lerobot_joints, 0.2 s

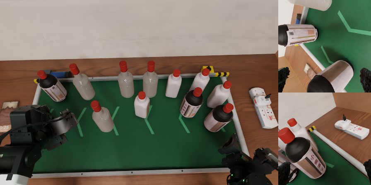R joints -30 15 22 -23 -1 17, 206 -368 229, 84 -46 -29, -54 -80 -28, 95. L joints 0 62 59 -47 -7 67, 300 277 232, 63 15 -76, -67 -39 -63, 94. Camera 78 -37 843, 48 1 -88, -1 -100 -2
{"right_j1.pos": -29.9, "right_j2.pos": 15.4, "right_j3.pos": 21.5, "right_j4.pos": -23.0, "right_j5.pos": -1.5, "right_j6.pos": 17.0, "right_grip.pos": 99, "left_j1.pos": -0.4, "left_j2.pos": 62.4, "left_j3.pos": 58.6, "left_j4.pos": -46.9, "left_j5.pos": -7.3, "left_j6.pos": 66.6, "left_grip.pos": 99}

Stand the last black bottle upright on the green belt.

{"right_j1.pos": -29.9, "right_j2.pos": 15.4, "right_j3.pos": 21.5, "right_j4.pos": -22.9, "right_j5.pos": -1.5, "right_j6.pos": 17.0, "right_grip.pos": 100, "left_j1.pos": 0.5, "left_j2.pos": 56.9, "left_j3.pos": 52.4, "left_j4.pos": -40.9, "left_j5.pos": -2.1, "left_j6.pos": 62.4, "left_grip.pos": 100}
